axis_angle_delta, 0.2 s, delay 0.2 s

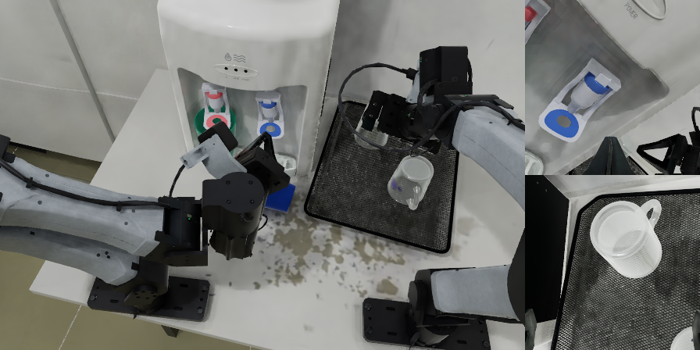R 327 -164 139, 62 20 -76, -6 -95 -30, 97. L 197 57 215, 99 -12 -3, -5 -65 76, 0. Camera -223 15 719, 57 6 -82, 11 -99 0

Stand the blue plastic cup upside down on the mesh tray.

right position: -2.6 3.4 0.3; rotation: -0.24 -0.34 0.91 22.6; gripper: 9.7
left position: -0.3 1.2 1.1; rotation: -0.68 -0.72 0.11 1.2
